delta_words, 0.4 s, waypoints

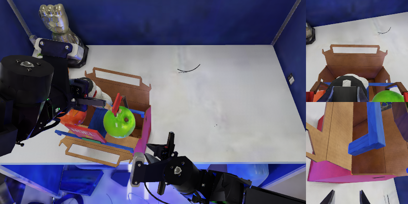R -7 609 216, -58 49 65, 16 -71 69, 25. L -153 398 289, 21 58 79, 97 -2 -25, 24. Camera 846, 0 85 52, 100 0 0

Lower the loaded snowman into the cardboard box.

R left 16 down 6 near 31 tipaway 16 cw 2 tipright 5 open 1 L left 1 down 7 away 4 ccw 1 tipleft 2 close 24
